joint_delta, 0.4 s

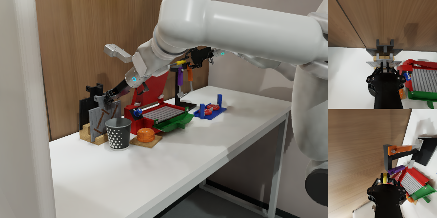R joints 40 27 -28 -95 128 -19 -52, 652 -145 227, 88 26 -40, -41 -1 -91, 15. L joints -103 41 122 -85 -127 7 38, 663 260 150, 78 7 -62, 9 -100 -1, 12. Camera -152 909 467, 62 -71 -32, -75 -66 0

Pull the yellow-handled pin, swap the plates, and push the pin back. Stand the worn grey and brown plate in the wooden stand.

R500500500500500500500485 L514499492503510498499488
